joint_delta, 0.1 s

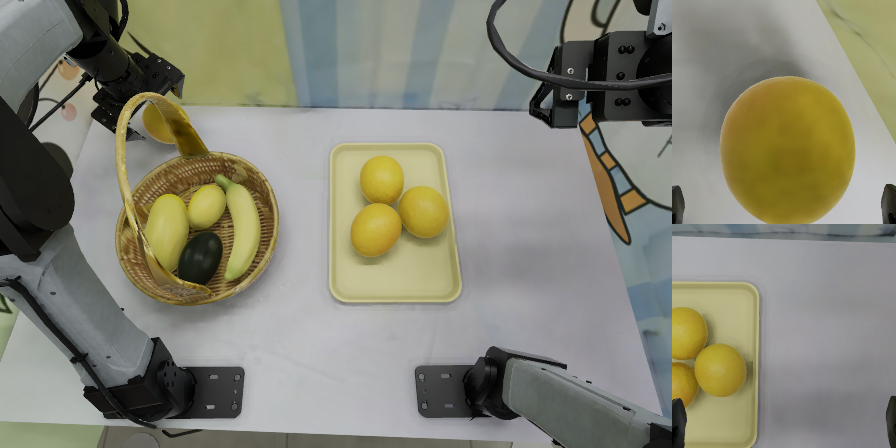R joints -12 76 97 -82 -7 -11, 279 -268 298, 48 2 -88, 2 -100 -1, 98. L joints 9 121 103 -59 -1 -45, 454 308 82, 21 4 -98, 80 -59 15, 98. Camera 34 -15 577, 38 1 -92, -1 -100 -1

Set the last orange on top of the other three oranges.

R500499501499500499501 L489561515533476494501
